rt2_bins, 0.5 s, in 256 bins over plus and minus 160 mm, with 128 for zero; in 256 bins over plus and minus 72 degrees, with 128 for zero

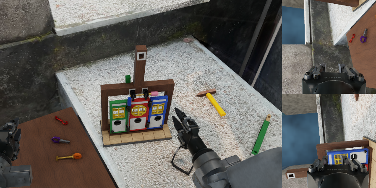R 642 -203 158, 96 28 -5, -7 7 -100, 35. L 578 270 185, 94 0 -34, -34 0 -94, 36. Camera 2 3 869, 71 -10 -69, -7 -100 7

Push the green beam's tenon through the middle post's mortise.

0 127 34 96 175 160 90 166 128 128 128 128 128 128 165
